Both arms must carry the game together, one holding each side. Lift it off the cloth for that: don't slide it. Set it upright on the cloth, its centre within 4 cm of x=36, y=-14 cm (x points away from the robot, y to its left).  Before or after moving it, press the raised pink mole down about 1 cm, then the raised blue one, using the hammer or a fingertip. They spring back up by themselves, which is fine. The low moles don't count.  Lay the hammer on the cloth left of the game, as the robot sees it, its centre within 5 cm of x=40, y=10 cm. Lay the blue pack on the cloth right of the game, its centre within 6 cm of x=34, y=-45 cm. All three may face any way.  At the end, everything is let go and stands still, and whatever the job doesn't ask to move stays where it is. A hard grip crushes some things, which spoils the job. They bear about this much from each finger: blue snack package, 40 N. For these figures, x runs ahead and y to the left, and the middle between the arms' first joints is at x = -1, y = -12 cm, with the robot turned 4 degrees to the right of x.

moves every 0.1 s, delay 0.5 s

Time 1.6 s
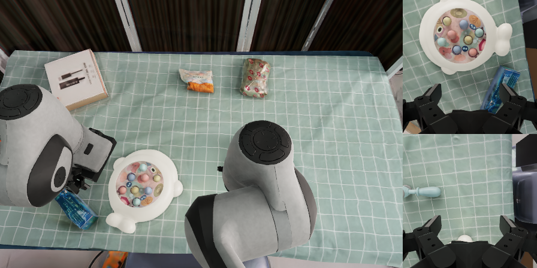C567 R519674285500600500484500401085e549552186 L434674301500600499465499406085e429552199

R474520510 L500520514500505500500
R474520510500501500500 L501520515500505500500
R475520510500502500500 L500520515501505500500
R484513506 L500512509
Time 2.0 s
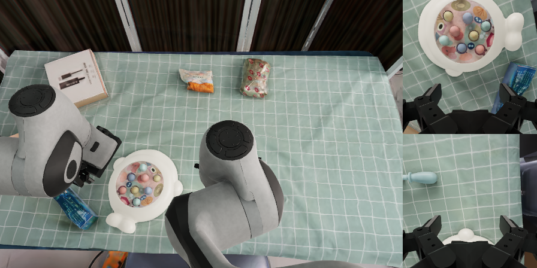C567 R508682289500600500482500402085e546553199 L434682306500600499457499410085e430552209

R487510505 L500510507500502499500
R487509505 L500509507500503499500
R483513506500501500500 L500513509500503500500
R488511505 L500510507
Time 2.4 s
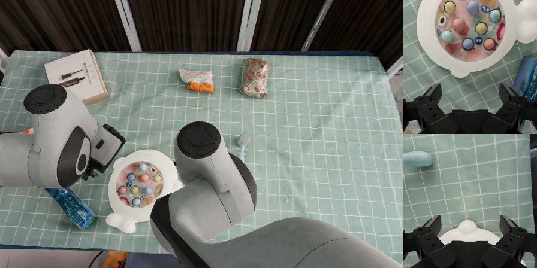C567 R496691293500600499479499402085e544556213 L434691312500600500450499414085e431555220

R494506505 L501506505500501500500
R494504503 L500504504500502500500
R492506502 L500506504
R494507503500501499500 L500506504
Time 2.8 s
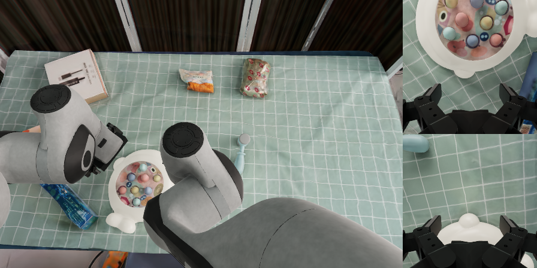C567 R491694294500600500479500402085e543558219 L434695315500600500447500415085e432556225

R495505504 L500504504500501500500
R494505503 L501504504
R494505502 L501505504500501499500
R497504503 L501505503
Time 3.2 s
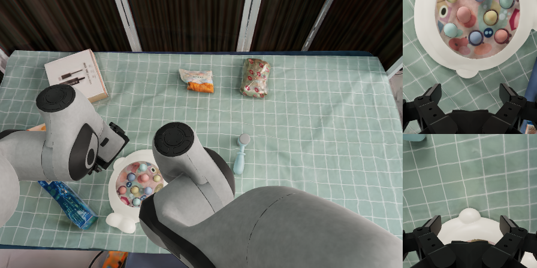C567 R488697295500600499478499402085e542560223 L434697317500600500445500416085e432558229

R499502502 L500503501
hold
hold
hold
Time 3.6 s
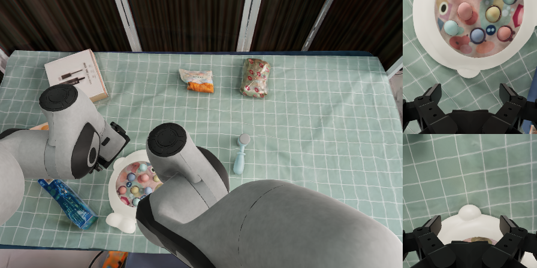C567 R485699296500600500477500403085e541561226 L434699318500600500444500417085e432559231

hold
R499512500500501500481 L499512501500501500481
R498524500500501500481 L499523502500501500481
R498531501500500500484 L499530502500500500485
R499525502500500500494 L500525502500500500494
R500516502 L501516501
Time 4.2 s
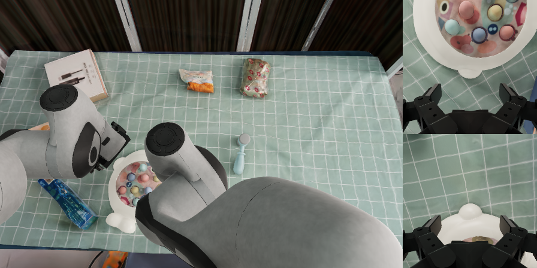C567 R485700297500600500477500403085e540562228 L434700318500600500444500417085e433559233

R499508501 L500509501
R498509501 L501509500
R498509502 L501509500
R499510501 L501510500
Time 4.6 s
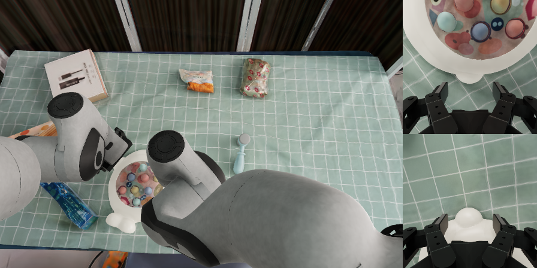C567 R484709296501600499476499403066e539566233 L434709318500600500443500418066e433562239

R499509501 L501509500
R499507501 L500507500
R498507502 L501507500
R498507501 L501507500
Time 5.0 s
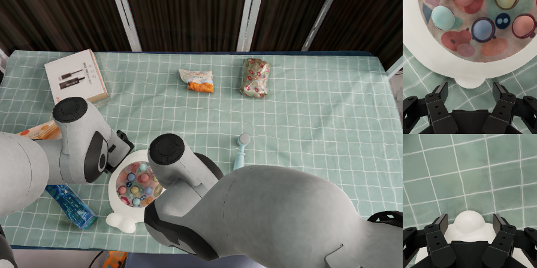C567 R484713296501600499476499403066e537568236 L434713318500600500443500418066e434565242

R499504501501500501460 L501504500500500500460
R500500501501500501460 L500500501500500500460
R500499500500500500460 L500499500500500500460
R500500499500500500460 L500500498500500500460
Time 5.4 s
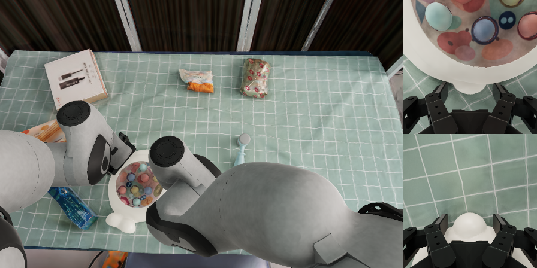C567 R484717296501600499476499403066e536570238 L435716318500600500443500418066e434566245

R500500500500500500460 L500501498500501500460
R500500500500500500460 L500501498500501500460
R500500500500500500460 L500501498500501500460
L500501498
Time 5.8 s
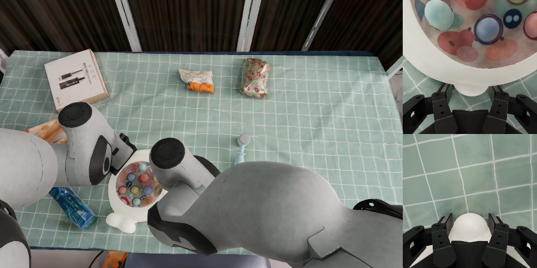C567 R483718297500600500476500403051e536571239 L435717319500600500444500417051e434567246

L500501498
L500501498
R499492500 L501492497
R498483501 L502484497
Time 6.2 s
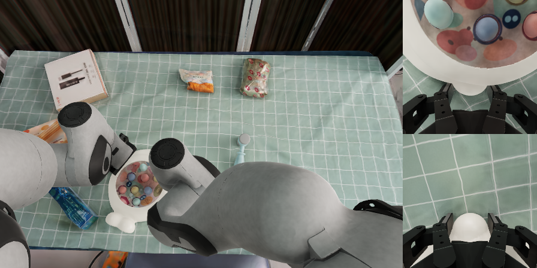C567 R483718297500600500476500403050e536570238 L435717319500600500444500417049e434566245

R498474501 L502474497
R498471502 L502471498
R498475501 L502475497
R498478501 L502478497
R498486501 L502486498
R498494501 L502494498
R498500501 L502500498
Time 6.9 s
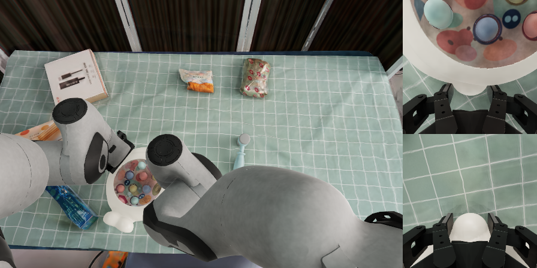C567 R483710297501600500476500403050e537567234 L434709319501600501444501417049e433563240

R498500502 L502500498
R498499503 L502498499
R498499503 L502498499
R498499503 L502498499
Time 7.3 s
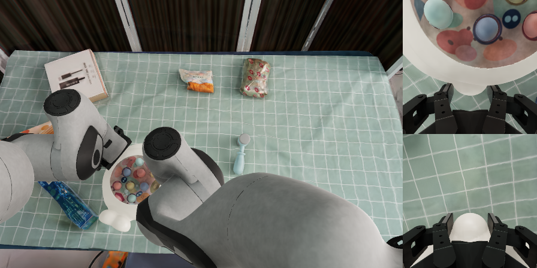C567 R483704296501600500476500403050e539564230 L435704318501600500444501417049e433561235

R498499503 L502498499
R510498499 L514498496
R522498496 L526498492
R532497492 L536497489
R531496492 L535496488
R528496492 L532496488
R529497492 L533497489
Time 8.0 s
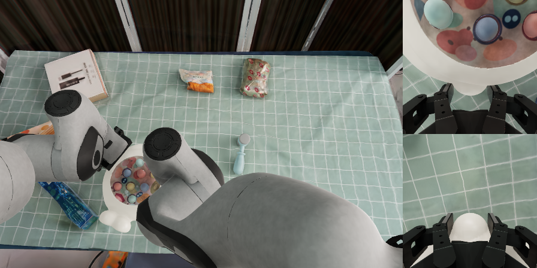C567 R484704296501600499476500403050e539564230 L435704318501600500444500417049e433561235

R530497492 L535497489
R530497492 L534497489
R530496493 L534497489
R530497492 L534497489
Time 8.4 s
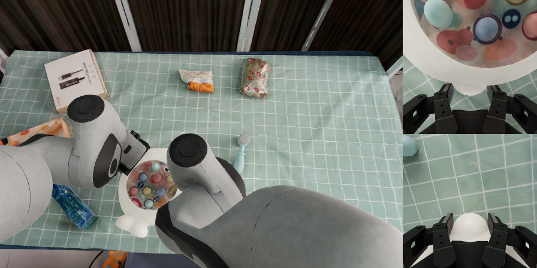C567 R497704292501600499476500403050e543560225 L448704314501600500444500417049e436560233

R530500493 L534500489
R529503493 L533503490
R516502497 L520503494
R506510500 L511511498
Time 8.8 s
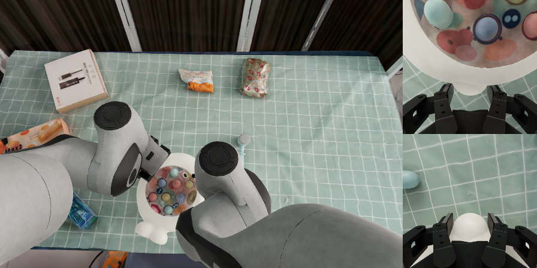C567 R512704288501600499476499403050e546557218 L463703310501600500444500417049e440559231

R500515503 L504516499
R502520502 L507521499
R503512503 L507512500
R500506504 L504506501
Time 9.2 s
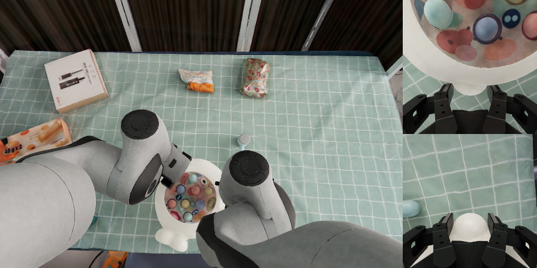C567 R523705284501600499476499403050e548556215 L474704306500600500444500417049e442560231

R498505503 L502506500
R497509502 L502509499
R498508503 L502509500
R498506504 L502506501
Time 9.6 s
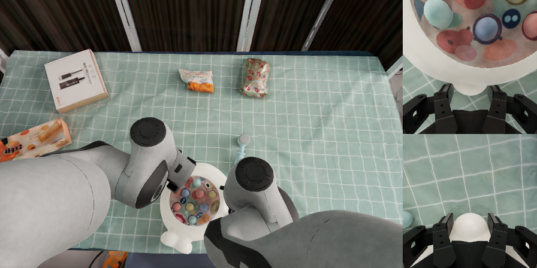C567 R525711283500600499476499403050e549558221 L476711305500600500444500417049e445562236

R498505504 L502505501
R498506504 L502507500
R498505504 L502505500
R498501504 L502502501
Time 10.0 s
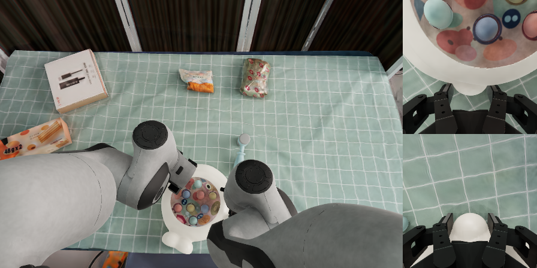C567 R525715283500600499476499403050e549559225 L476715305500600500444500417049e446564239

R498499504 L502499501
R498499503 L502499500
R498499503 L502499500
R498499503 L502499500
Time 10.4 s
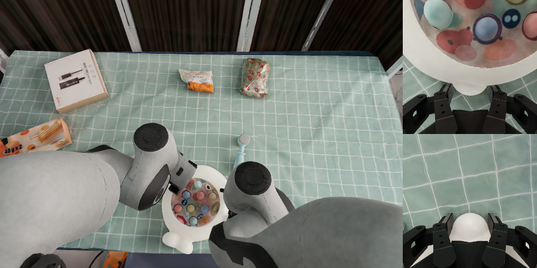C567 R525717283500600499476499403050e549561227 L476717305501600500444500417049e447565240

R498499503 L502499500
R498499503 L502499500
R498499503 L502499500
R499498503501500500516 L501499500500501501517
R500498502501500500516 L500499501500501501517
R500486502501500500516 L500485501500501500517
R500475501500501500510 L500470501500499500511
R500461498 L497453500
R499456497 L496448499
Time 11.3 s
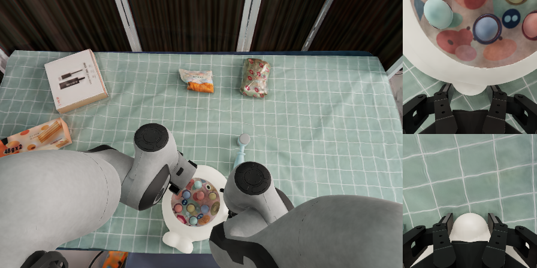C567 R525718283500600499476499403050e549561227 L476717306500600500443500417049e447565240

R493465498499497500460 L487460497499499499518
R488476500499494500460 L478472495499499499518
R482490502499490500460 L469489493500499500515
R480494504499486501460 L467495493500500500506
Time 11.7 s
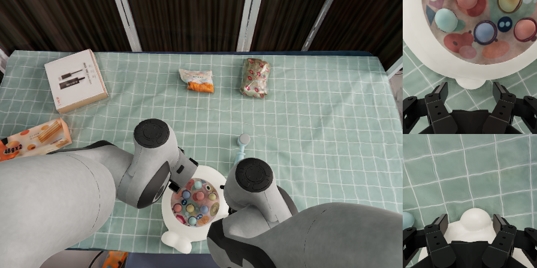C567 R524709285500600500476501403066e549558220 L476707306500600500442500419066e444561234

R477498505499485500460 L467499494
R476501506499486500466 L466500495501500500500
R485502503499492500476 L480500497
R488501502500493500486 L483500496
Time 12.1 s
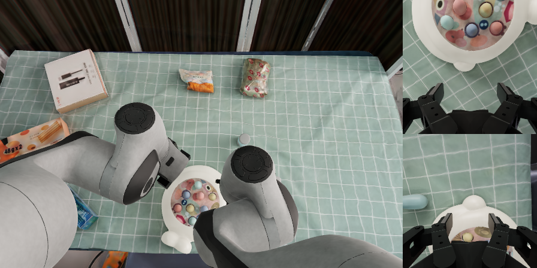C567 R520698286501600500484501401048e548554208 L470694304500600500442500419081e439556222

R489500502500492500500 L483499498500500500500
R484500503500492500500 L477499498
R490502502499495500500 L484499498
R495501502499496499500 L490499499
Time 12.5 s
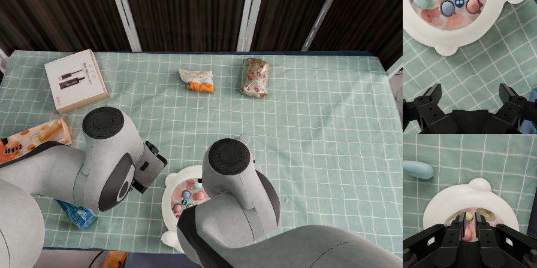C567 R510697288500600500506500400004e546555211 L457694301500600500440500420085e435554217

R495501501499496499499 L491500499
R493500501500496500499 L488500499
R494501500500497500499 L489499499500500500500
R496501500500497500499 L491499500
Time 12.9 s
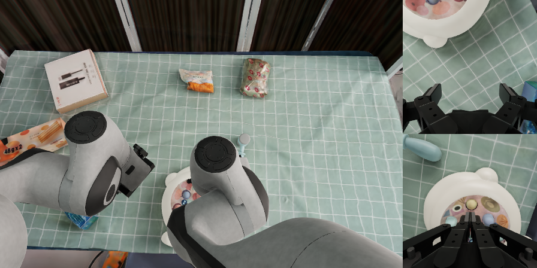C567 R505696289500600500517500401001e545556213 L451694300500600500440499420085e433554215

R495501501499497500499 L491499500
R495501501499497500499 L491500499
R497500500 L493499499
L496499500
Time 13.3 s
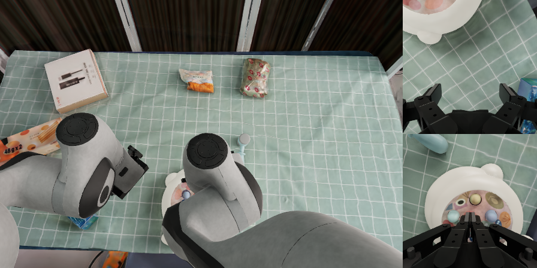C567 R502696290500600500523500403001e545556215 L448694299500600499439499421085e433553214

L497499501
R502501499 L498500501
R502501499 L498499501
L498499502
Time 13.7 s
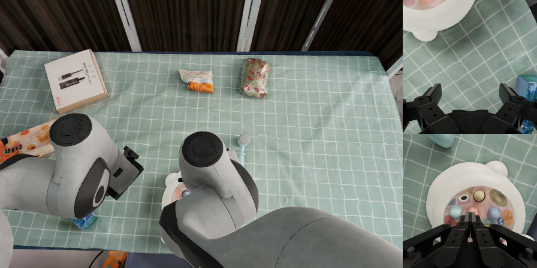C567 R500697291500600500528500404001e545557216 L445694299500600499439499421085e432553214

L498499502
L498500501
hold
hold
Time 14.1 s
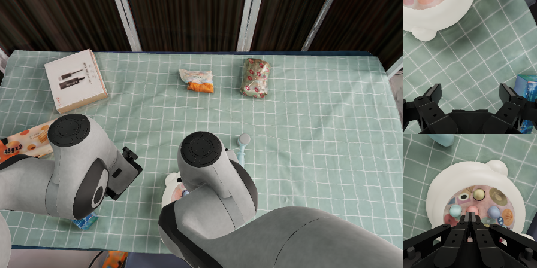C567 R500697291500600500528500404001e545557216 L445694298500600499439499421085e432553214

hold
hold
R499506498
R498510497
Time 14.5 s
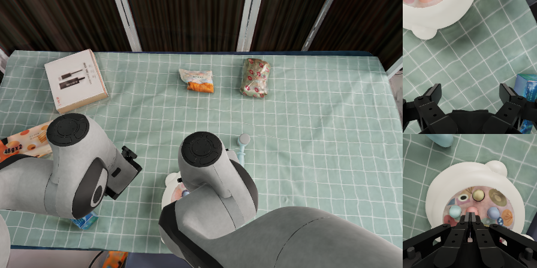C567 R500697291500600500528500404001e545557217 L444694299500600499439499420085e432553214

R497512496
R498510499
R499507500
R500507501
R500508501
R500508501
R500506501
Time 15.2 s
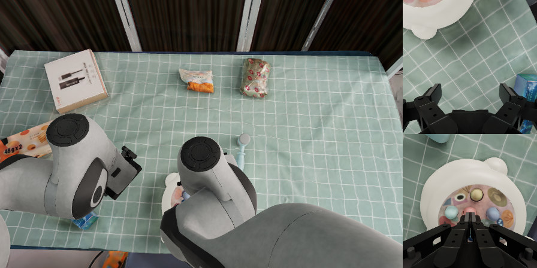C567 R500700289500600499528499404001e544558219 L444694299500600499440499420085e432553214

R500503501
R500503501
R500503501
R500503501
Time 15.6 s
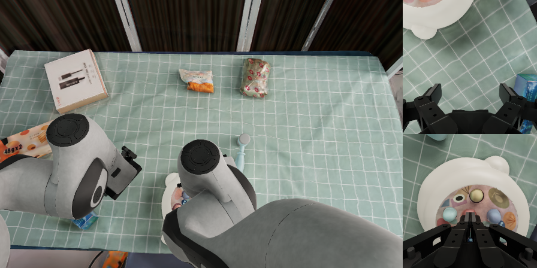C567 R500704289500600500528499404001e544559221 L444694299500600499440499420085e432553214

R500503501
R500503501
R500503501
R500503501
R500493501
R500483501
R503481491
R505486480
R506499475
R505503481
R504503488
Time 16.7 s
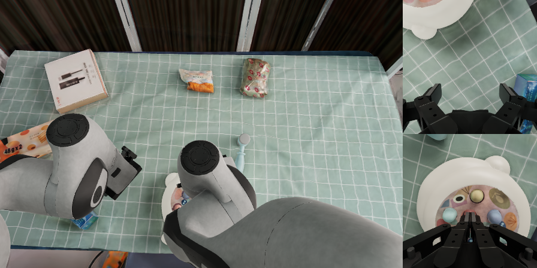C567 R500703290500600500528500404001e544558221 L444694299500600499440499420085e432553214

R502502493
R500504497
R499506499
R499508500
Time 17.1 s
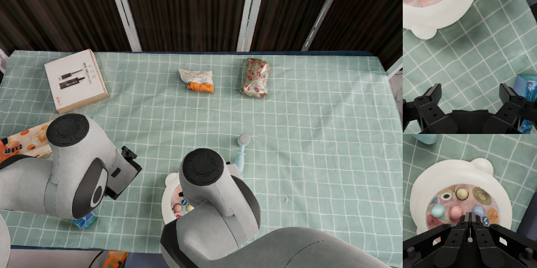C567 R502699283501600500528499404001e544555212 L444694299500600499440499420085e432553214

R500508501
R500508501
R500508501
R500505501
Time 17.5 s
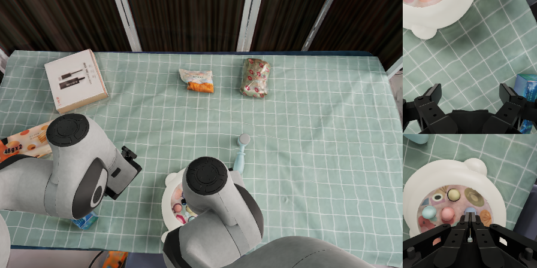C567 R503700280500600500528499404001e544555211 L444694299500600499440499420085e432553214

R500502501
R500502501
R500502501
R500502501
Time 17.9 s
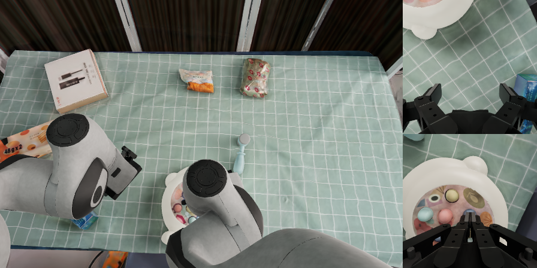C567 R502703280500600500528500404001e544556214 L444694299500600499440499420085e432553214

R500502501
R500502501
R500502501
R500502501
R501488501 L492500498
R501473502 L483500496500501500500
R506469508500496500540 L475500494
R509476511500491500540 L475499494
R514494516499486501540 L477499494501502499500
R516500519499482501540 L477500494
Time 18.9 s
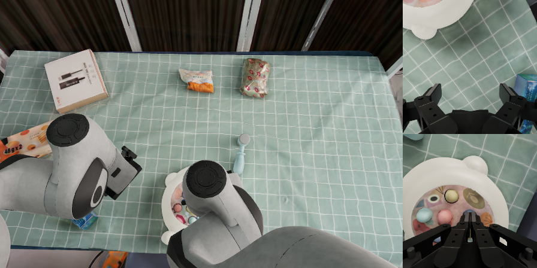C567 R503703280500600500528500404001e544556213 L444694299500600499440499420085e431553213

R515501521499481500540 L477500493
R516500523500481500540 L477499493
R518500524500481500540 L477499494500502500500
R519501524500481500535 L476499494
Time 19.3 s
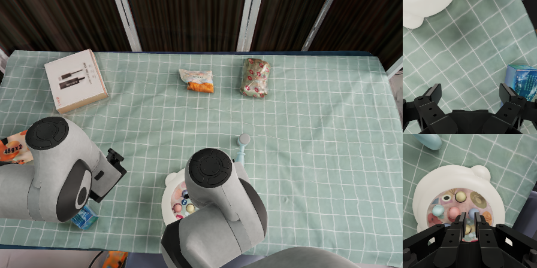C567 R505694284501600501537500407018e545554206 L434694297500600499439499421085e430553212

R518501524499481500526 L476500493
R517501524499481500516 L477499493
R518500524499481500507 L477499493500502500500
R517501523500482500500 L477499494
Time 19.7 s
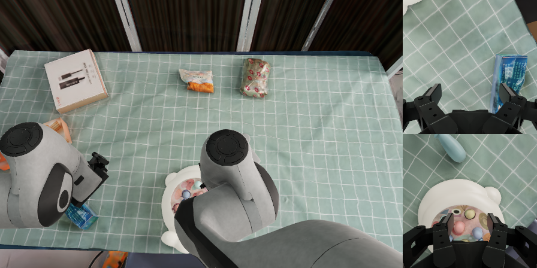C567 R513694294500600501564500423059e547555212 L423694295500600500437500422085e427552210

R510500514500490501500 L487500496
R509500512500491500500 L489500497
R508500511500488500500 L490500497
R510500515500489500500 L485500496
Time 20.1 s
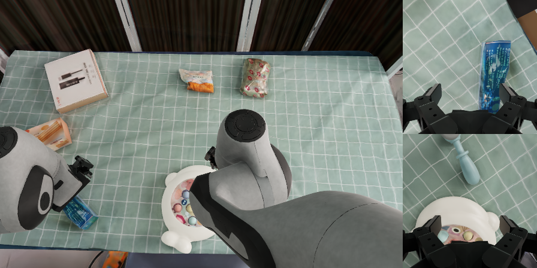C567 R520694302501600500581500442084e549556217 L414694292500600499437500423085e426552209

R509501510499493500500 L490499497
R506500507499494500500 L495499499
R503500506500494500500 L495499499501501500500
R505500508500495501500 L493500498
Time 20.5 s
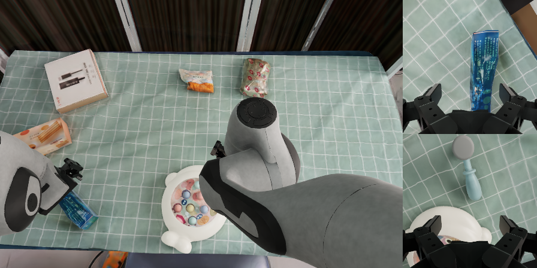C567 R525694308500600500591500458084e551558221 L408694291500600499436500423085e425552208

R506501507500495500500 L493500497
R505500507500495500500 L496500498
R503500506500495500500 L496499499
R503500505499496500500 L495499498
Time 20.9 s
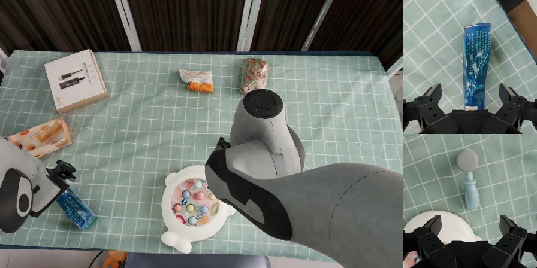C567 R528694312500600500595500468084e552559224 L404694290500600500436500424085e424552208

R503500503 L497500499
R501500502
hold
hold
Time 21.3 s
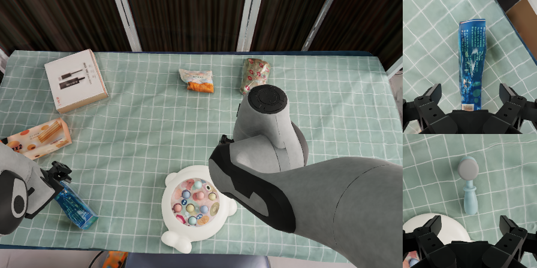C567 R530694315500600500597500475084e553559225 L401694290500600500435500424085e423552208

hold
hold
R500509500500499500471 L501508500500501500489
R499519500500499500471 L502517500500501500489
